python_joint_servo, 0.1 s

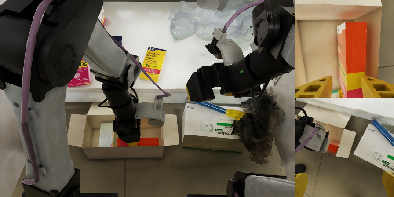R joints -5 68 50 -58 -26 -19, 229 -126 280, 24 42 -88, 35 -88 -33, 88. L joints -20 112 47 -32 17 68, 219 49 93, -20 -24 -95, -98 -3 21, 34. Camera -89 3 711, 57 2 -82, 2 -100 -1
right.servo_j([-0.079, 1.192, 0.865, -1.017, -0.454, -0.336])
right.gripper.move(0.088)
left.servo_j([-0.349, 1.950, 0.821, -0.553, 0.295, 1.180])
left.gripper.move(0.034)

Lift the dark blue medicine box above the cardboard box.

right.gripper.move(0.089)
left.servo_j([-0.339, 1.814, 0.913, -0.761, 0.285, 1.189])
